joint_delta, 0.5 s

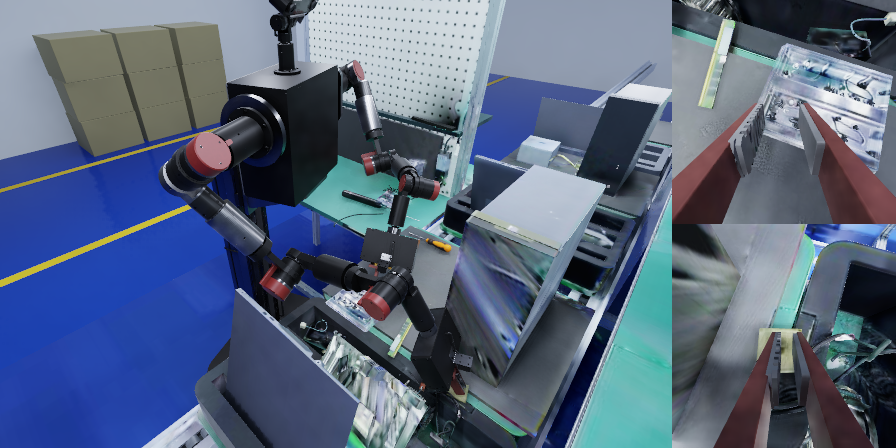R joints 126 -103 -65 -78 -16 75 -18, 607 -336 130, 53 -3 -85, -5 -100 0, 9. L joints -120 -114 149 -64 150 -69 -150, 374 -154 158, 0 -56 -83, -100 1 0, 27. Torso joints 661. Base. Camera 536 -851 857, -32 76 -56, 92 39 0

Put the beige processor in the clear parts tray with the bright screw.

R500500500500500500500499 L509631425219487330424505 B500500499
